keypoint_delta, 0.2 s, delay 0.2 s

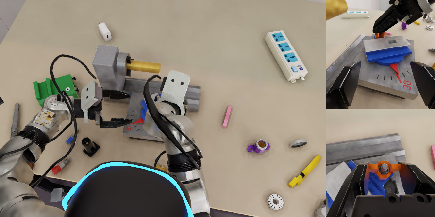R 34 613 341, 23 69 68, 94 1 -33, 40. L -94 613 318, 97 21 11, 12 -2 -99, 70. Camera 710, 0 89 46, 100 0 0

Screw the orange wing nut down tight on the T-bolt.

R501503499487501502510501493 L500500500501500496500499505
